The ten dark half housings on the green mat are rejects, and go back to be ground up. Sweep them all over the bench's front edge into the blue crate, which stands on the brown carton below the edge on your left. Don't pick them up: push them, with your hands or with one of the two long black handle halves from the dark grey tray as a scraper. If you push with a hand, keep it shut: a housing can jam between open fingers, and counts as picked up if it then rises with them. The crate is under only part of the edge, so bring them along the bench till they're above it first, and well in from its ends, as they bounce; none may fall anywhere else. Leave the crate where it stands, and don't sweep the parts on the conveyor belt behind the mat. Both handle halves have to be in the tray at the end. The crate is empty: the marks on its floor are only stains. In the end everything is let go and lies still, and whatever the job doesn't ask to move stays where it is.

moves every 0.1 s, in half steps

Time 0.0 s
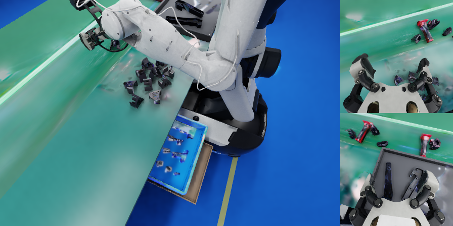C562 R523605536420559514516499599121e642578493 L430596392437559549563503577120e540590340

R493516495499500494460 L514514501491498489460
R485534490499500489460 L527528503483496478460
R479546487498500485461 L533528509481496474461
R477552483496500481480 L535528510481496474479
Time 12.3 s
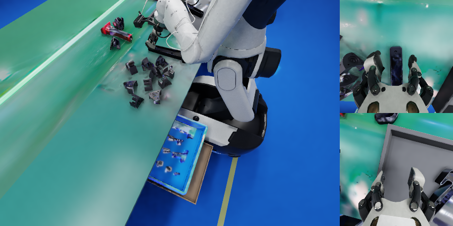C562 R507639519441580509516500599067e621588503 L475650452466594509532502595069e529592368

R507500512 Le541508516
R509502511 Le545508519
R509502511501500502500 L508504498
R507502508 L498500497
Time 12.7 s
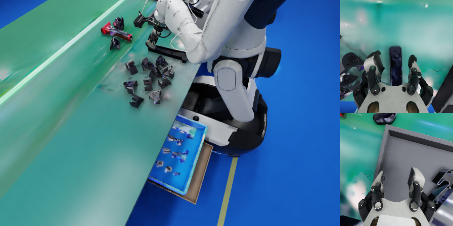C562 R508639521440579510516500599067e623587503 L475650452467594509532502595069e533593371

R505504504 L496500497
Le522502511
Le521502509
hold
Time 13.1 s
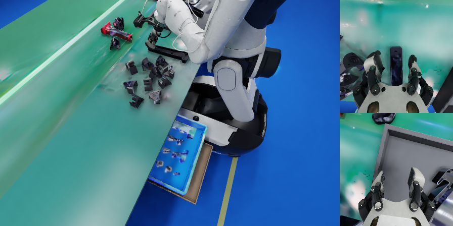C562 R508639521440579510516500599067e623587503 L475650452466594509532503595069e535593371

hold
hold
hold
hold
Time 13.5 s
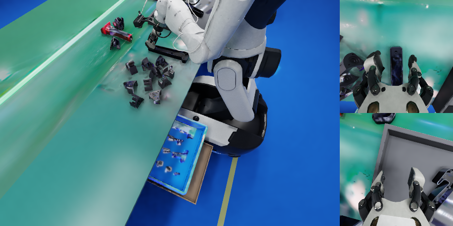C562 R508639521440579510516500599067e623587503 L475650452466594509532503595069e535593372

hold
hold
L502512499500500496500
L502524499497502490500
L500530500496502489500
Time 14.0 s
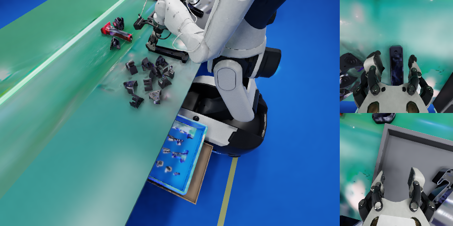C562 R508639521440579510516500599067e623587503 L476654452471595508533502594069e535593373

L497528502497502490500e495496524
L497524502495502491500e497496520
L497520502496502493500
L497508502500502496460
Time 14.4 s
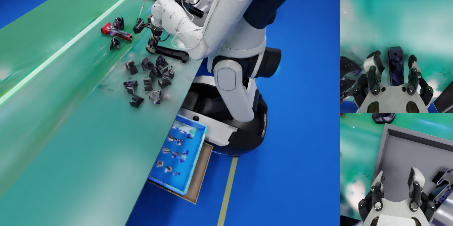C562 R508639521440579510516500599067e623587503 L476659452477597505535503594069e534592376

L496500500500500500460
L496498500501500502460
L498498501500500500460
L498498501500500500460
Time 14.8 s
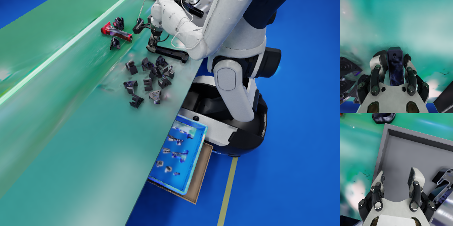C562 R508639521440579510516500599067e623587503 L475659452477597506535503594042e534592376

L498498501500500500460
L489494484
L479492466
L469496449500498500490
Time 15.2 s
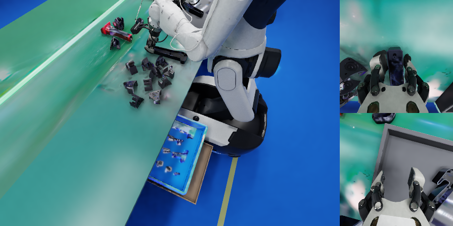C562 R508639521440579510516500599067e623587503 L472658448477597506535502594042e533592373

L469500444500496500490
L467502441
L467502441500496500490
L468502438
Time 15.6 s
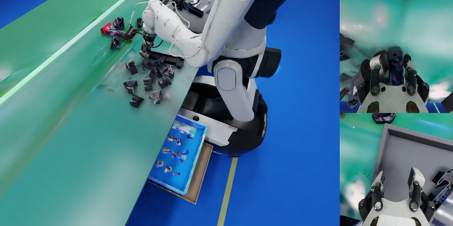C562 R508639521440579510516500599067e623587503 L466658437477597506533502594042e532593366

L469500440
L470500439498498501490
L469500437
L471502436500496500490
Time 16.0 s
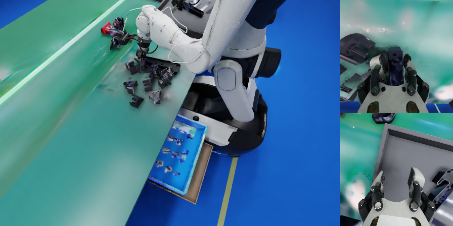C562 R508639521440579510516500599067e623587503 L460658425477597506532502595042e531592359

L471502436
L476502436e489492456
L476500433e490490453
L477500430
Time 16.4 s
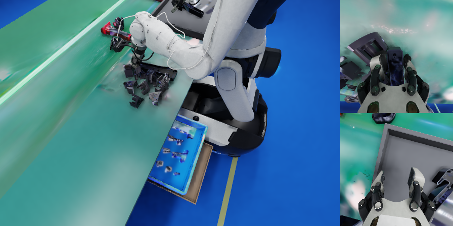C562 R508639521440579510516500599067e623587503 L455658412477597506531502595042e530591350

L481500433497498499490
L487502432497494499490
L489500431498490501490
L492502429498490501490
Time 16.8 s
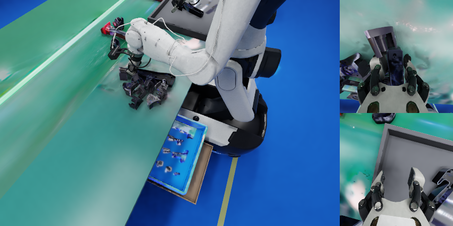C562 R508639521440579510516500599067e623587503 L452658399477597504526502596042e531590343

L495502429500490500490e508486452
L499500429500490500490e508484449
L498500428496492500490
L500502454
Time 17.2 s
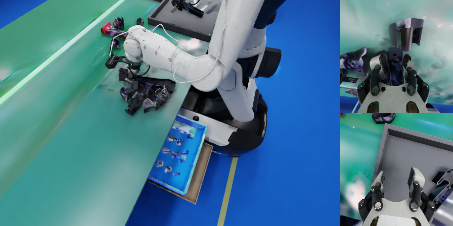C562 R508639521440579510516500599067e623587503 L451658387477597502521503598042e533587335

L500500463500496500490
L500500463500494500490
L499502457498494501490
L499500469e500488475
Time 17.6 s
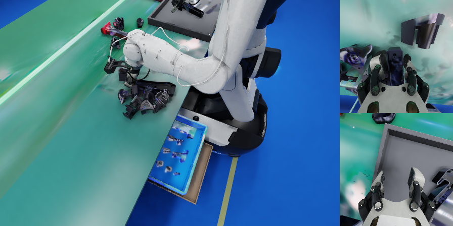C562 R508639521440579510516500599067e623587503 L451658380476597502518502598042e535586332

L501500472500498500490e498486476
L500500475
L501502481497498499490
L499500482
